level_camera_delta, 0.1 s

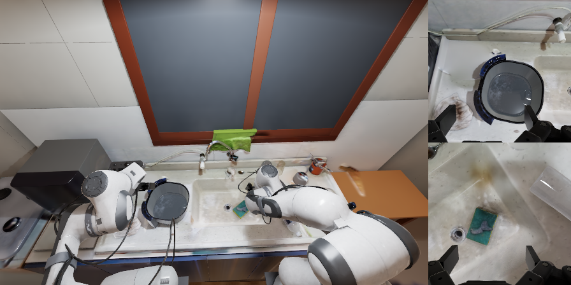R 246 984 516, 4 98 17, 84 6 -54, 88. L -328 730 429, -3 87 49, 100 0 6, 88. Camera 1134, 0 72 70, 100 0 0

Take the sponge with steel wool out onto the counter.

R482537519495511502500
